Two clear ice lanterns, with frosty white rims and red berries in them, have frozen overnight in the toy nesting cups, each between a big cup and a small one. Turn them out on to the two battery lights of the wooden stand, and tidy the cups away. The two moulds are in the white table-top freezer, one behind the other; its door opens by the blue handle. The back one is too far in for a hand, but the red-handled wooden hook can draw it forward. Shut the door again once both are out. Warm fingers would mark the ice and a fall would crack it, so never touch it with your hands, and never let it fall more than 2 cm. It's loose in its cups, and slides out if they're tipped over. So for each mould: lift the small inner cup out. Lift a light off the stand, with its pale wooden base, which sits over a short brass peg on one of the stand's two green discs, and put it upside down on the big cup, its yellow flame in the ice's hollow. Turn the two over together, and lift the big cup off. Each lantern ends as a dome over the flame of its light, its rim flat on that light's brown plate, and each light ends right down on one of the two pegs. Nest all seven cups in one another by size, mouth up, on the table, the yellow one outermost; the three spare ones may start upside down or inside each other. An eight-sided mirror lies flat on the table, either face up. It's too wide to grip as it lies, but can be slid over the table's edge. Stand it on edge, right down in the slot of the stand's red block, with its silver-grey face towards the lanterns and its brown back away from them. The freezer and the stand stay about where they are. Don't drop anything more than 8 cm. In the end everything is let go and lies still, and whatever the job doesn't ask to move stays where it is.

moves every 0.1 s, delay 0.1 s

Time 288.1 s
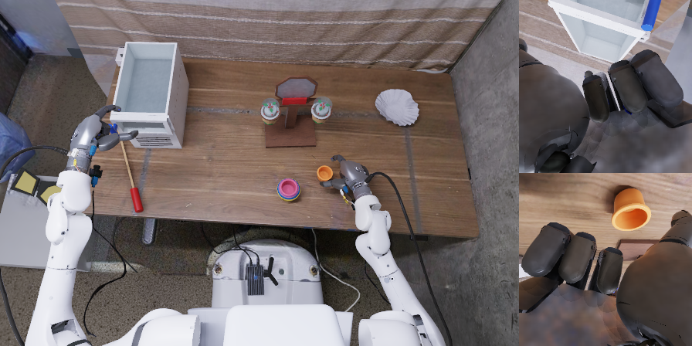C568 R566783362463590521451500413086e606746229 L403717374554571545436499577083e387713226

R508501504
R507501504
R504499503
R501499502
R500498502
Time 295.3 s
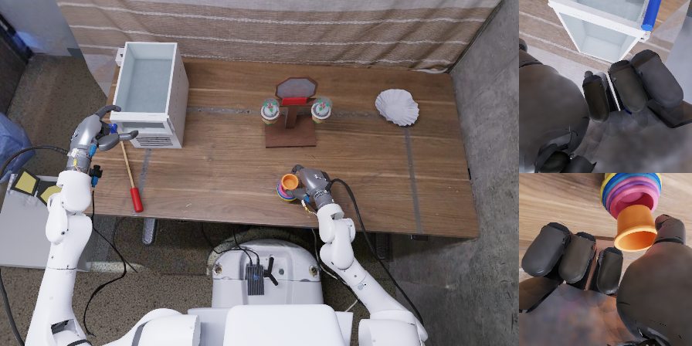C568 R529776349461591516463500407055e597751233 L403717374554571545436499577083e387713226

R500511498
R500510499
R500511498
R500511498
R500511498
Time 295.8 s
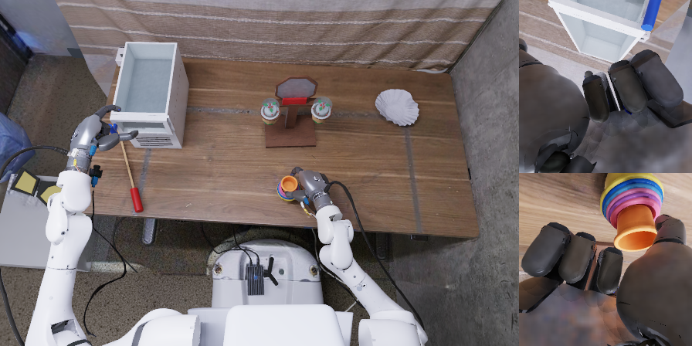C568 R529780349461591516463500407055e597751232 L403717374554571545436499577083e387713226

R500511499
R500509499
R500506498499500499520
R500503498499500500520
R500502499500500500512
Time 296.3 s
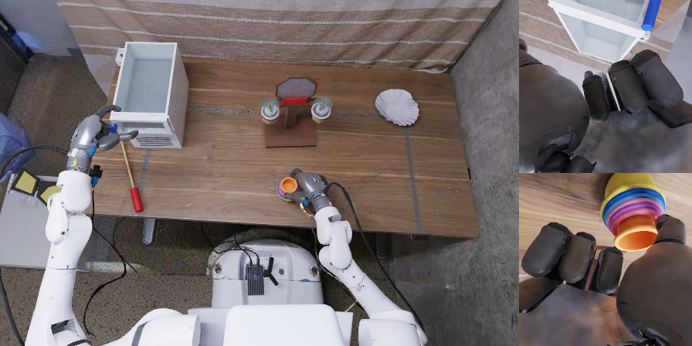C568 R529783348461591515463499407067e597751231 L403717374554571545436499577083e387713226

hold
hold
R501502499
hold
hold
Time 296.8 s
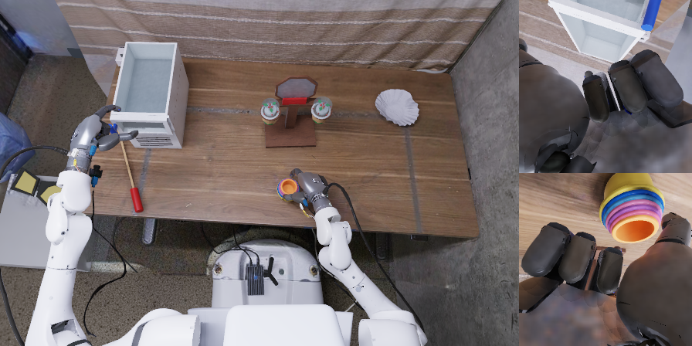C568 R529783348461591515463500407068e597751231 L403717374554571545436499577083e387713226

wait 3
R501487500
R502474500
R513468505503505505506
R522471509506509509506
R531480508506512510508
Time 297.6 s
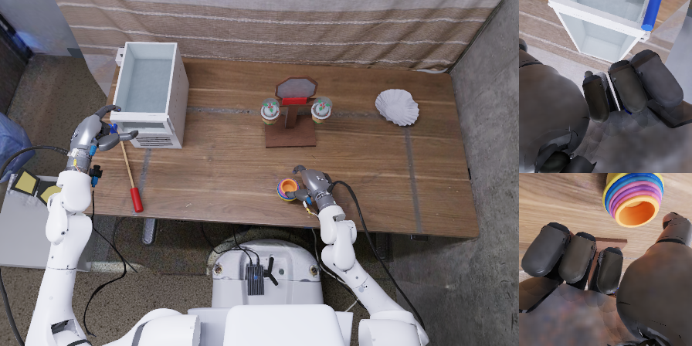C568 R533773349457588520458500409072e597751229 L403717374554571545436499577083e387713226

R533484508507512510506
R532488507506512510508
R528490505505510508506
R523491504504508506500
R513495503502504504500
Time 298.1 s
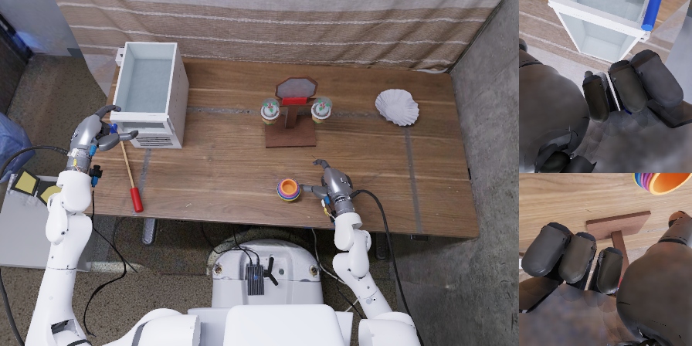C568 R547767352449578537443501418082e595750218 L403717374554571545436499577083e387713226

R510496503502503503500
R510495503503504503500
R511496502502504503500
R508497501501503503500
R508497502501503503500
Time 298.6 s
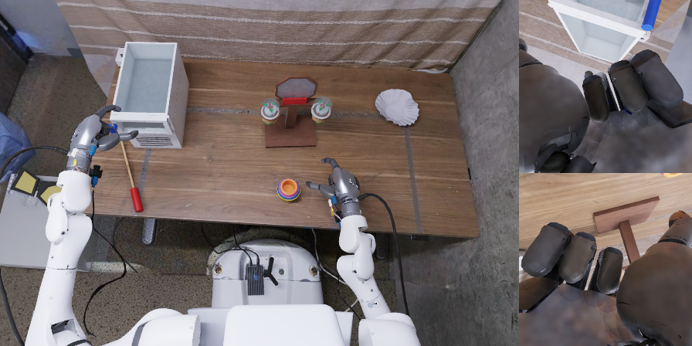C568 R551765354447573543438501422082e592750214 L403717374554571545436499577083e387713226

R507497502502503503500
R508497502502503502500
R507498501501503502500
R504499501
hold
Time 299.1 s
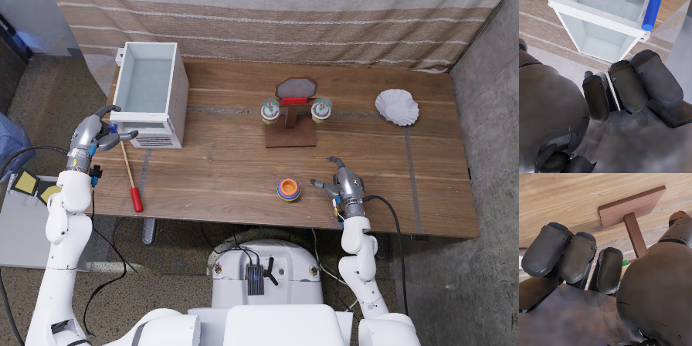C568 R554764354447571546435500424082e591750212 L403717374554571545436499577083e387713226

hold
hold
hold
hold
hold
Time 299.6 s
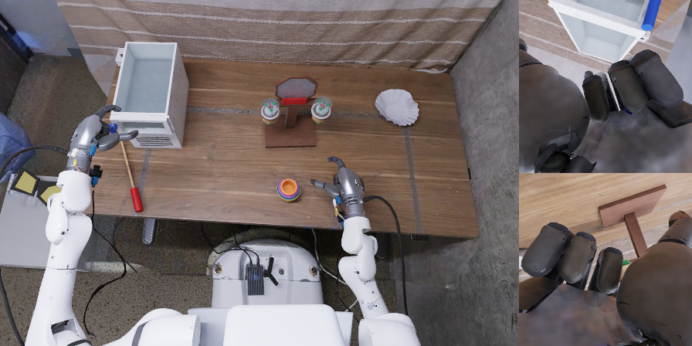C568 R554764354446571546435500424082e590751212 L403717374554571545436499577083e387713226

hold
hold
hold
hold
hold
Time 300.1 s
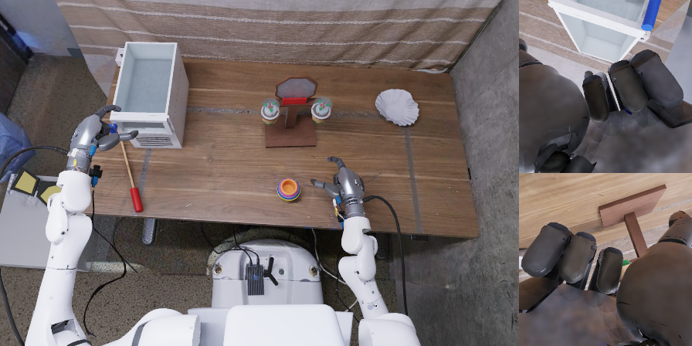C568 R554764354446571546435500424082e590751212 L403717374554571545436499577083e387713226

hold
hold
hold
hold
hold
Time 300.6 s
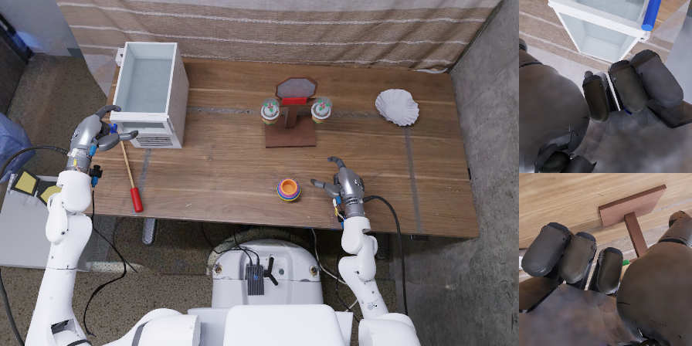C568 R554764354446571546435500424082e590751212 L403717374554571545436499577083e387713226

done
